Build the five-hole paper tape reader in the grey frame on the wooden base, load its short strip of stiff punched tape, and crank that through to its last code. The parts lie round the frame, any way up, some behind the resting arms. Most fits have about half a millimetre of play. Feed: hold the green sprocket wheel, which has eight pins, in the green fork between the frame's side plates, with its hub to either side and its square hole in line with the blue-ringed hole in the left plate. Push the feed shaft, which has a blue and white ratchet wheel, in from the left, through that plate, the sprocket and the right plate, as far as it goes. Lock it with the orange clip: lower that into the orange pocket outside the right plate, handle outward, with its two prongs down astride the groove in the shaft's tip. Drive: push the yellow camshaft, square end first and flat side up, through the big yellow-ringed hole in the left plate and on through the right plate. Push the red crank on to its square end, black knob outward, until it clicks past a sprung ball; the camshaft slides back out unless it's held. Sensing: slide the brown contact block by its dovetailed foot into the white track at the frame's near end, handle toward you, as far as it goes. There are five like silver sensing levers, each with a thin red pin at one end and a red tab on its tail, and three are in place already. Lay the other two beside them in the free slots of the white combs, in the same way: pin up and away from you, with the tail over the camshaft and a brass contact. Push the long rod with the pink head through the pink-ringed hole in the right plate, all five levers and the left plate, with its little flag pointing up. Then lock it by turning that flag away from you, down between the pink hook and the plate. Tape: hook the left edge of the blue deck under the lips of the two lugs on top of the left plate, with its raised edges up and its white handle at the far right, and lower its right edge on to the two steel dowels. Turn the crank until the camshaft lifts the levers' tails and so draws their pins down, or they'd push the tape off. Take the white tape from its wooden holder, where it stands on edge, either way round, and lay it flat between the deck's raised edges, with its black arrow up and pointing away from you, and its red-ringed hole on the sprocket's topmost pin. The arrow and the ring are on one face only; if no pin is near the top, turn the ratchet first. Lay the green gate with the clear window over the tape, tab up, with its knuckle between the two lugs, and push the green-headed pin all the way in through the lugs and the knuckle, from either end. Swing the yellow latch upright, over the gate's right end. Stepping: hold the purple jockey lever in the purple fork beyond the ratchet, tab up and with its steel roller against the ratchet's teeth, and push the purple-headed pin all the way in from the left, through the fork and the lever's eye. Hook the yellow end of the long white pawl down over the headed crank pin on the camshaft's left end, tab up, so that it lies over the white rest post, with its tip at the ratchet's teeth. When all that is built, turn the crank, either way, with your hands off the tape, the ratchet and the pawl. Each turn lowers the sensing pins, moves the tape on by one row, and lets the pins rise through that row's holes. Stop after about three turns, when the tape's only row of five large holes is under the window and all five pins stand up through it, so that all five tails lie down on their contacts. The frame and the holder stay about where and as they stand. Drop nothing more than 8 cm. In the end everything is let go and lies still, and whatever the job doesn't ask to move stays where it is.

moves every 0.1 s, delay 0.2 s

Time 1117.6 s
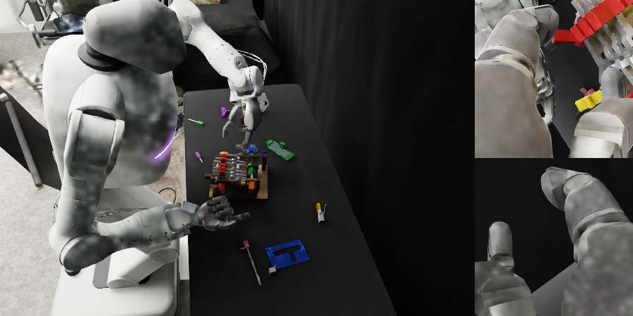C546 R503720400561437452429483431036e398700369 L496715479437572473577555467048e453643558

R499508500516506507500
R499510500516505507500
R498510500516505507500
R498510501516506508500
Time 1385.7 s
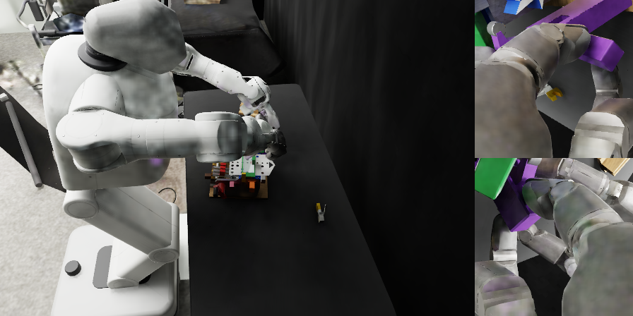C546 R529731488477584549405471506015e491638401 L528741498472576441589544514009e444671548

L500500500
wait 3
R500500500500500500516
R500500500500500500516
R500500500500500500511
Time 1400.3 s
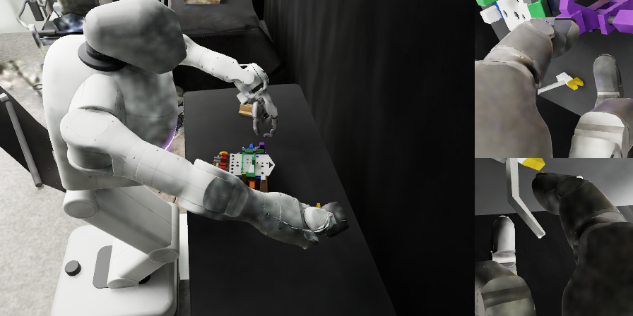C546 R571739415499588548400500497026e485656376 L525727499472575440589544514021e440666556

hold
L502504503500500500477
L503509507500500500477
L502511507
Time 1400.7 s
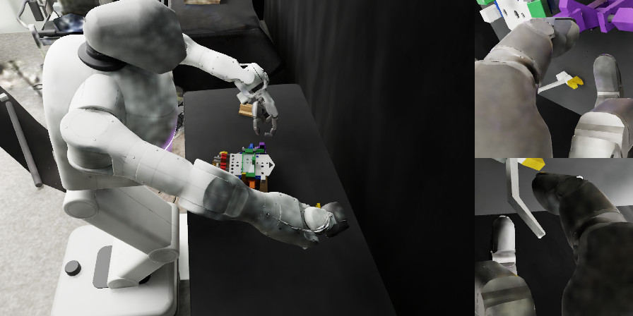C546 R571739415499588548400500497026e485656376 L526728500472575440589544513003e440666556

L502510506
L501507504
L501506502
L502508503
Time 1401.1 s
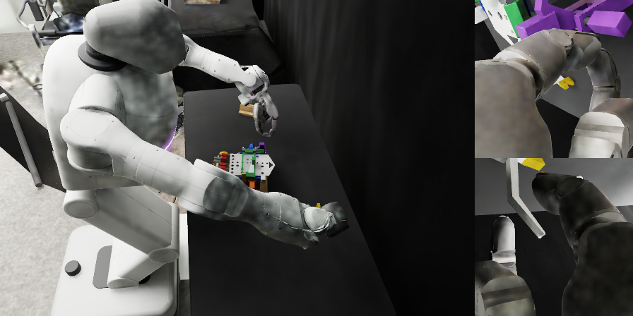C546 R571739415499588548400500497026e485656376 L526731502472575440589544513000e441666555

L502508503
L501507502
L501507502
L501507502
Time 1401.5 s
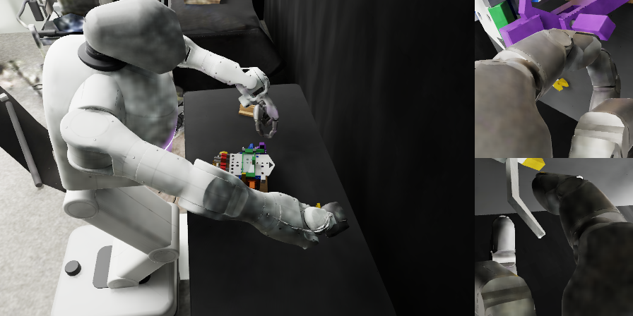C546 R571739415499588548400500497026e485656376 L527735503472575440589544514000e442667554

L501506501
L501505501
L501504500
L501504500
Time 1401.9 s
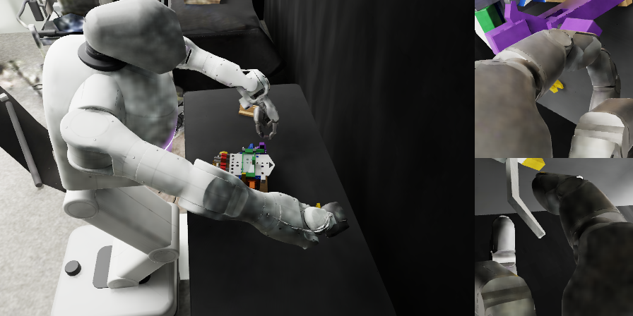C546 R571739415499588548400500497026e485656376 L528737504472575440589544514000e443668553

L500504500
L500504500
L500505500
L501504500
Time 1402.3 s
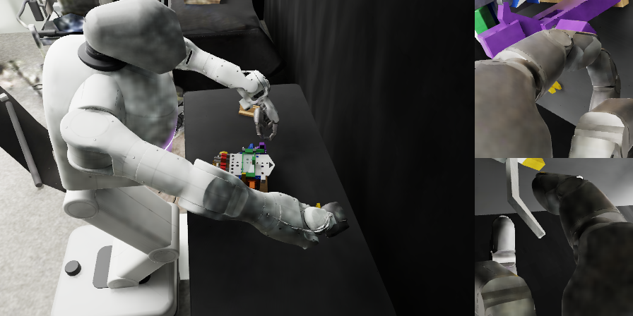C546 R571739415499588548400500497026e485656376 L528739504472575440589544514000e444668552

L501504500
L500503500
L500503500
L500504499
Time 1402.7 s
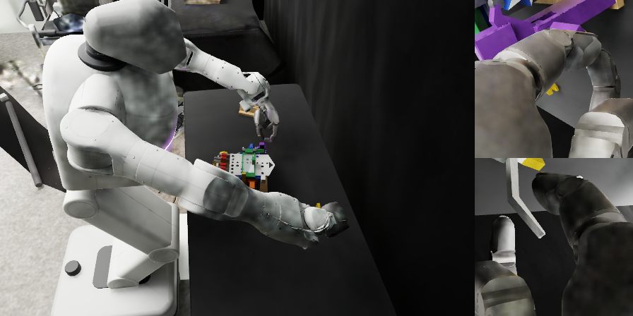C546 R571739415499588548400500497026e485656376 L528740503472575440589544514000e444669551

L500504498
L500504498
L500502500
hold
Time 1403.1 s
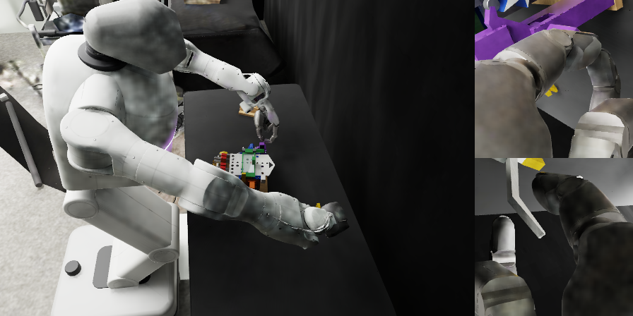C546 R571739415499588548400500497026e485656376 L528741503472575440589544514000e444669550

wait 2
L498502500
L498503499
L499502498
L499501497
